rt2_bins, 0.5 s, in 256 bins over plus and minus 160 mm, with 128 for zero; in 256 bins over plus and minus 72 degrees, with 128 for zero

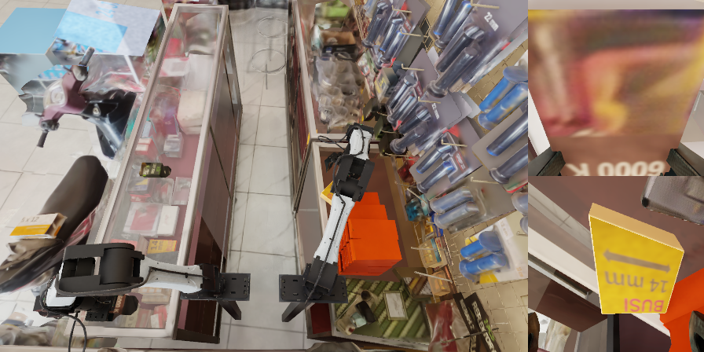R 452 -297 96, -16 14 -98, -68 -73 1, 97. L -53 461 122, 3 -17 -98, 100 -1 3, 52. Camera -154 13 1119, 51 0 -86, 2 -100 2

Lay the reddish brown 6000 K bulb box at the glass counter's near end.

0 123 117 102 127 128 129 0 127 130 108 133 128 126 161
